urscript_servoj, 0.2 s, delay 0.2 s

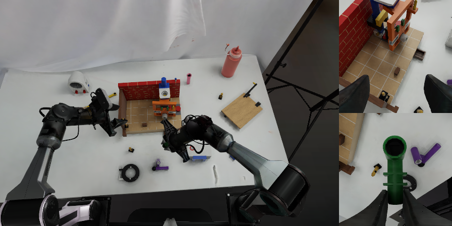R joints 45 92 -66 26 51 86, 217 2 178, 2 47 -88, -83 -48 -28, 17. L joints 3 82 -61 -47 61 82, 320 173 240, 34 -61 -72, -87 -49 0, 61. Camera -7 -10 940, 42 0 -91, -3 -100 -1
servoj([0.7819, 1.6013, -1.1531, 0.4491, 0.8973, 1.5093]) # right
rq_move(211) # right
servoj([0.0458, 1.4357, -1.0651, -0.8214, 1.0579, 1.4311]) # left
rq_move(99) # left

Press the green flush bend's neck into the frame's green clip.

servoj([0.8750, 1.6871, -1.2377, 0.1535, 0.9296, 1.4739]) # right
rq_move(255) # right
servoj([0.0458, 1.4357, -1.0651, -0.8222, 1.0652, 1.4311]) # left
rq_move(98) # left
